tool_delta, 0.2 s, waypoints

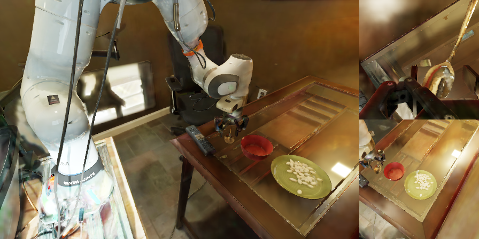R 198 558 637, 0 100 0, 100 0 3, 60. Camera 577, -2 59 81, 100 3 0

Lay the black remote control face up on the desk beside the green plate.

R500489450500499499501
